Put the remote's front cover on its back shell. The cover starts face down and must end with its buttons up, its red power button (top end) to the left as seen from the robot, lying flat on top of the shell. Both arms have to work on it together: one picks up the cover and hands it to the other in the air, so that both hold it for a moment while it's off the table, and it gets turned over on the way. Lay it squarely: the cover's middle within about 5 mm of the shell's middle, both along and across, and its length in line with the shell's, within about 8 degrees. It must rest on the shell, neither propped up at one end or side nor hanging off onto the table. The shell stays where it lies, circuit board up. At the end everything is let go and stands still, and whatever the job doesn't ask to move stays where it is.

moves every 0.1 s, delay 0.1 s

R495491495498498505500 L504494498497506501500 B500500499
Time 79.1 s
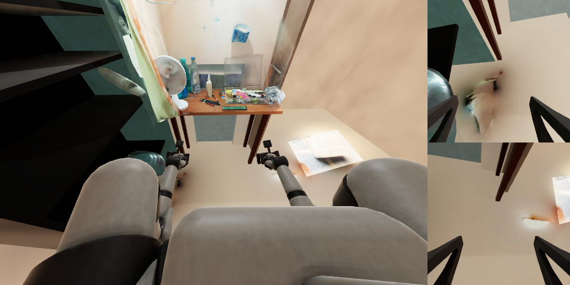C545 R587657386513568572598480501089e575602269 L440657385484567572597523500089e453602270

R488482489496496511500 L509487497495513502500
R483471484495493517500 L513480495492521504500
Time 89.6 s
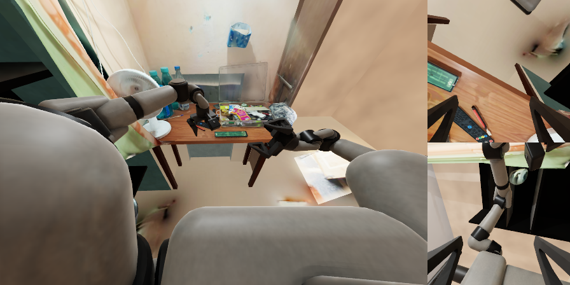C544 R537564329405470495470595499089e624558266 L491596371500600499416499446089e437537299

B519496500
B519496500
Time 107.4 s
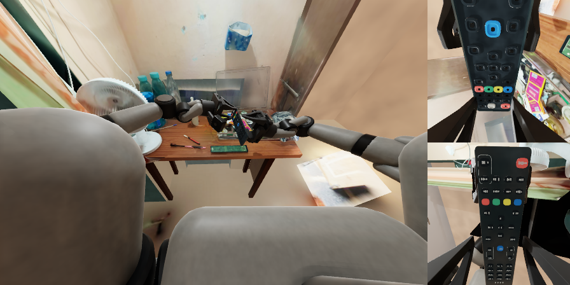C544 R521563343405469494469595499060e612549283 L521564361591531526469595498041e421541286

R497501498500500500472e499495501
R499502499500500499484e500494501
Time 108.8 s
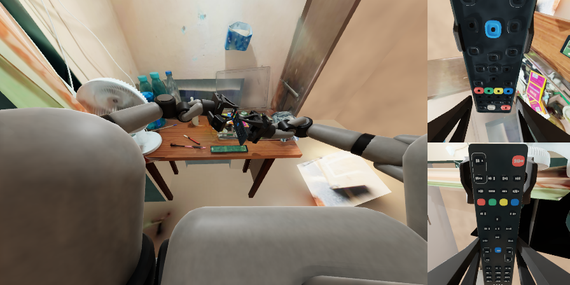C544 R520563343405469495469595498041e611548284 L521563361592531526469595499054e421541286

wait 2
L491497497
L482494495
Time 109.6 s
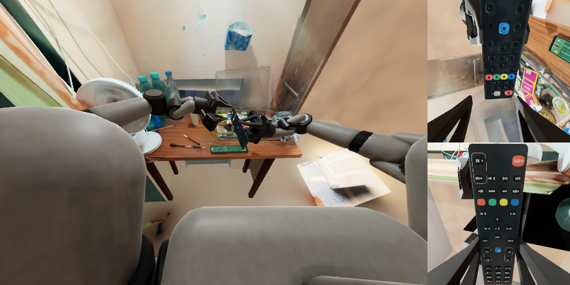C544 R520566342403478485478597503041e610548286 L514560357589537526462592498054e418533280

R499502500517485485490 L469485475500500517500
R498502501517485486490 L468488474500499516500
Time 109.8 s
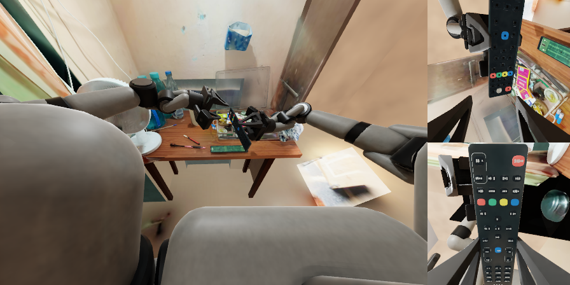C544 R521567341404492474489599513041e607547290 L508557353585547525452588498054e416526274

R498505499516485486490 L470490471500499515500
R498505500516486486490e486482515 L470492471500499515500
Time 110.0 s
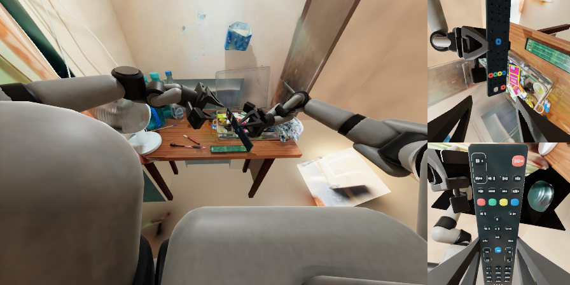C544 R521569341407507463498597524041e604547293 L502555347579556525443582498054e415519268

R498505499516485486490e487468513 L473494473500500513500
R498504501518484485490 L476495476500499510500
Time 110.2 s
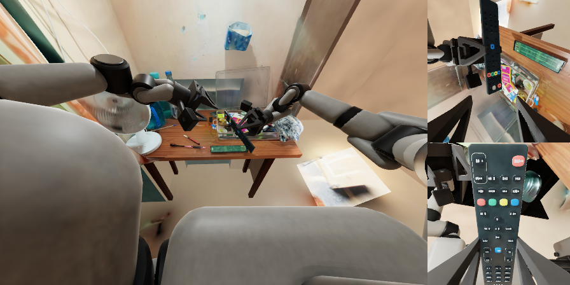C544 R521571341411517457504595531041e602546295 L498554343575562525437577498054e415514262

R498504503518485485490 L482497481500499507500
R497506501517485486490 L487498486499499505500
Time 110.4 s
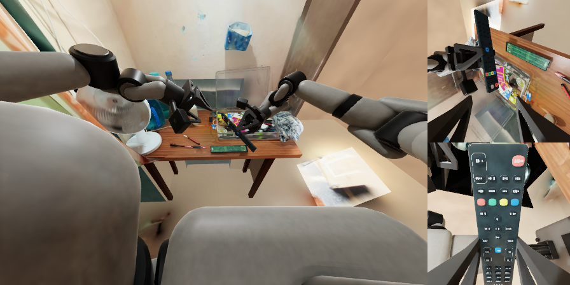C544 R521573341422537450512588546041e599537298 L493552337569567526431572499054e415509255

R497508501516485485490e483466505 L493499493
R498509501516485485490e482466504 L498500496
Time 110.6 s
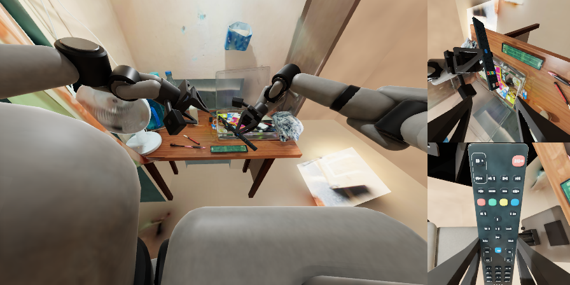C544 R521574341429547448515582555041e596533299 L491552335568569526429570498054e415507252

R497507503518485485490 L500501498
R497507504518485485490 L500501498
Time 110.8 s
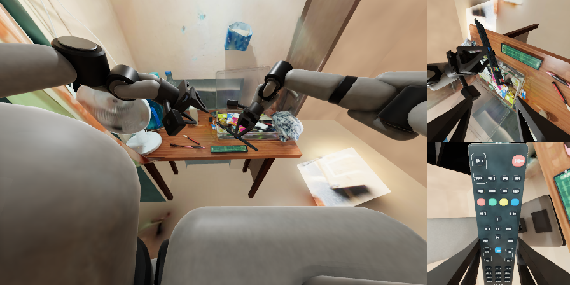C544 R521578341444564447518572567041e592526300 L490552335567570526428570498054e415507252

R496512501517484484490
R495514501517484484490
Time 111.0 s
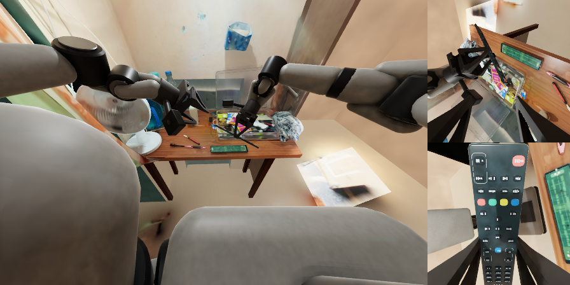C544 R521580342457575450518561577041e589522301 L491552335567570526428570498054e415507252

R495513503518484485490
R495512503518484485490e480481501
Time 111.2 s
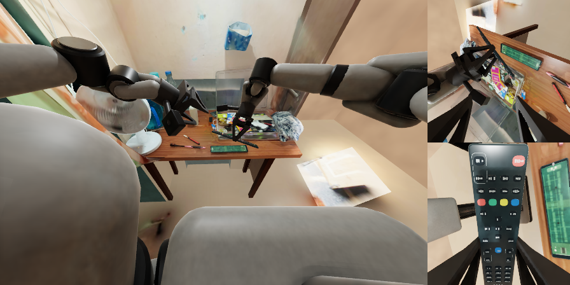C544 R520583342472585455516550585041e586519301 L490552334567570526428570497054e416507252

R496512503516486486490e480482501
R495510504514487487490
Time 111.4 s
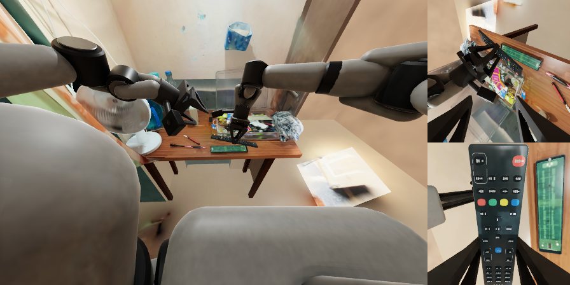C544 R520586342483591462512541591041e583517302 L490552334567570526428570497054e416507251

R495506504511490491490
R496506502508493494490
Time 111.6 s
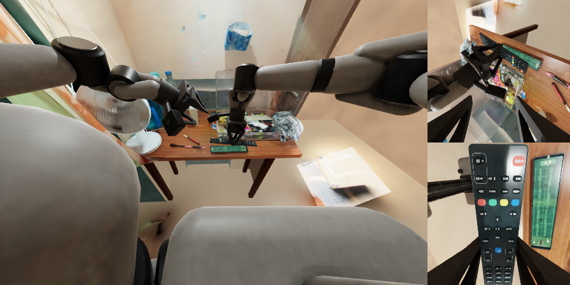C544 R519588342496595470507530595041e579514302 L490552334567570526428570497054e416507251

R498502502505497497490
R499501502
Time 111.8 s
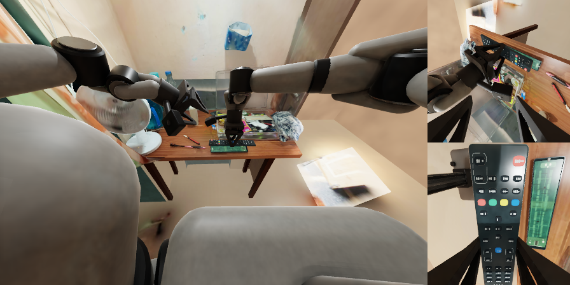C544 R518589343500597474503526597041e577513302 L490552334567570526428570497054e416507251

hold
hold
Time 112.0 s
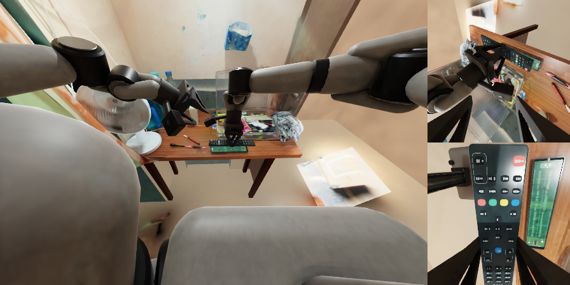C544 R518590343501597475503525597041e577513302 L490552334567570526428570497054e416507251

hold
hold
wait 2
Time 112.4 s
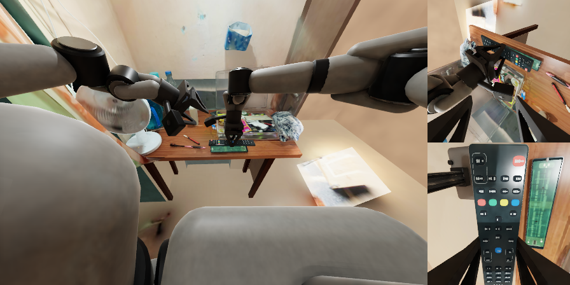C544 R518590343501597476503524597041e577513302 L490552334567570526428570497054e416507251

hold
R501509513506498501490
R501518525512497502490
R501517519508497502490
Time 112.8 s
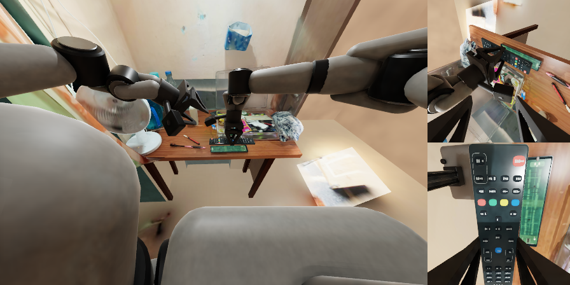C544 R518591347502599483502517599041e577514303 L490552334567570526428570497054e416507251

R501521515507497502490
R501523520509497502490
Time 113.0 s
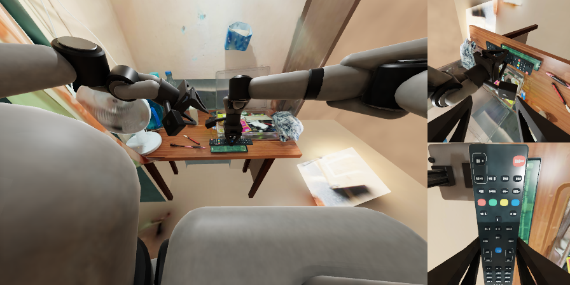C544 R518594349501599487500513599041e578517303 L490552334567570526428570497054e416507251

R502522515506498502490
R502522508503499501490
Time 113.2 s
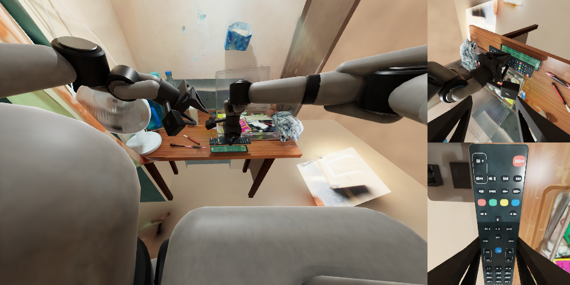C544 R518598355500600496497504600041e579520304 L490552334567570526428570497054e416507251

R501521505
R501521504501500501490
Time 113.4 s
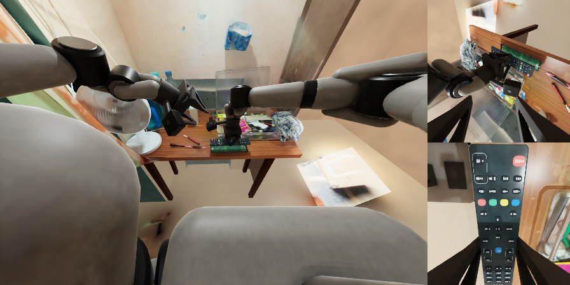C544 R519602357500600499497501600041e579522305 L490552334567570526428570497054e416507251

R500518501501499501490
R499514501
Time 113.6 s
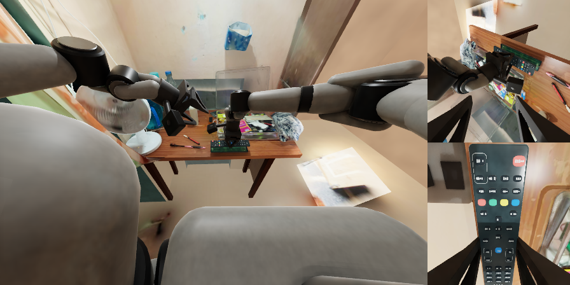C544 R519604357500600500497500600041e579524305 L490552334567570526428570497054e416507251

R499510501
R499509500
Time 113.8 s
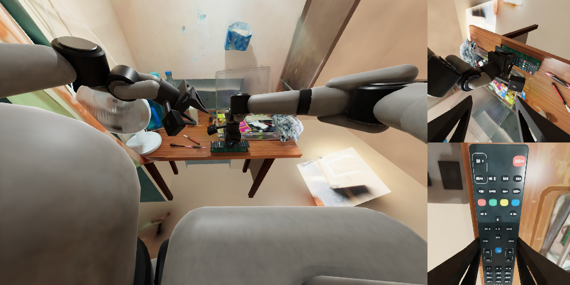C544 R519607358500600501497499600041e579526306 L490552334567570526428570497054e416507251

R500510499
R500511498
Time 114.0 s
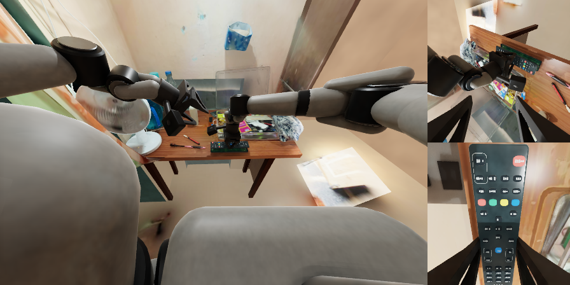C544 R519608358499600501497499600041e579527306 L490552334567570526428570497054e416507251

R500510498
R499508499
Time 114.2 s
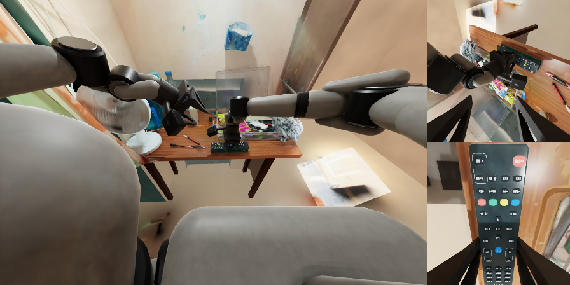C544 R519610358499600501497499600041e579528306 L490552334567570526428570497054e416507251

R499507500
R500506499
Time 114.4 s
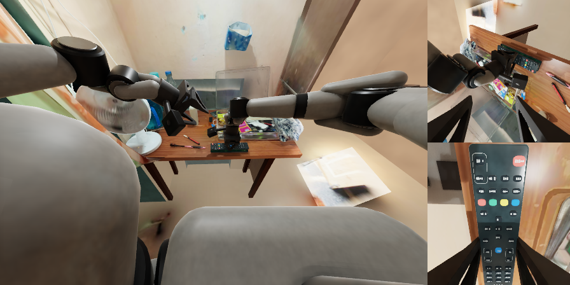C544 R519610358499600501497499600041e579528306 L490552334567570526428570497054e416507251

R500505498
R500503499
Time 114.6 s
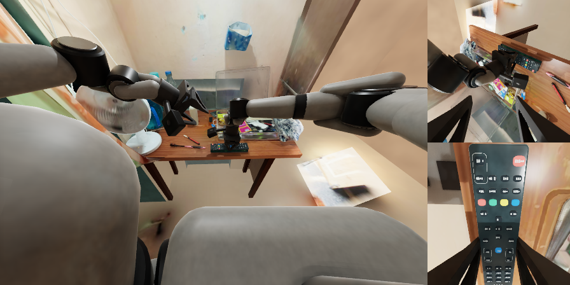C544 R519611358499600501497499600041e579528306 L490552334567570526428570497054e416507251

R500503498
R500503498
R500503499
R500503499
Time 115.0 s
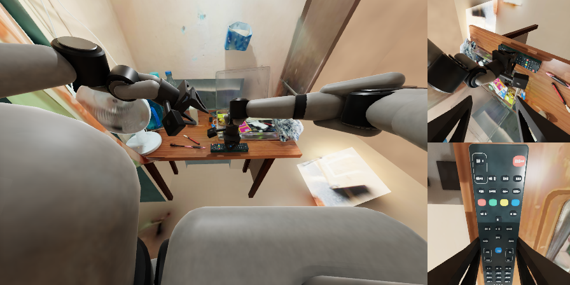C544 R519611358499600501496499600041e579529306 L490552334567570526428570497054e416507251

R501502499
hold
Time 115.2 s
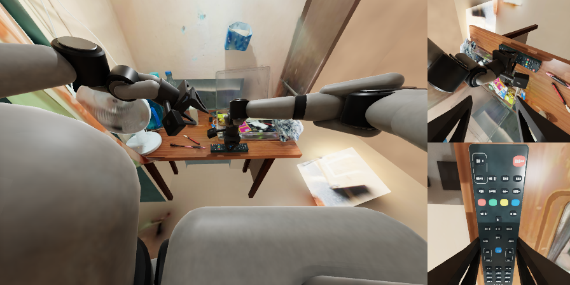C544 R519612358499600500496500600041e579529306 L490552334567570526428570497054e416507251

hold
hold
R499500500501500500514
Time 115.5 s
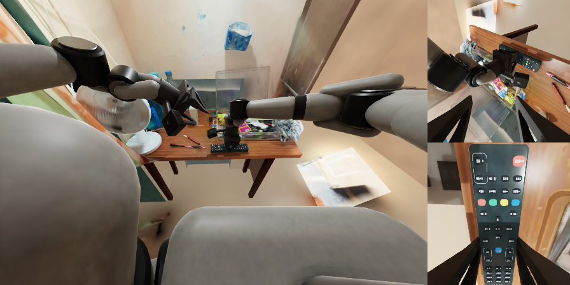C544 R519612358499600500496500600041e579529306 L490552334567570526428570497054e416507251

R500500500501500500514
R501500500500500500511
